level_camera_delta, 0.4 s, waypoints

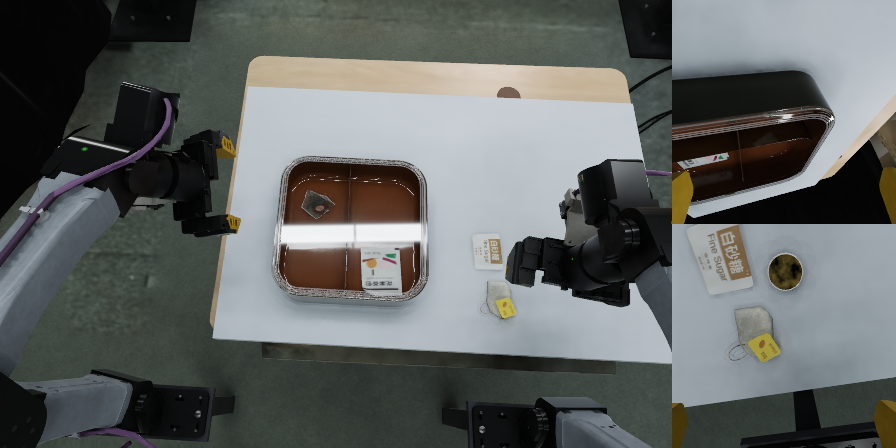R 318 657 157, 2 100 7, 98 0 -21, 92. L -161 640 296, 44 85 28, -10 -26 96, 92. Camera 800, 0 94 35, 100 0 0

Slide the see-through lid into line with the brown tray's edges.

R500500500500500500501 L494498493500498500501
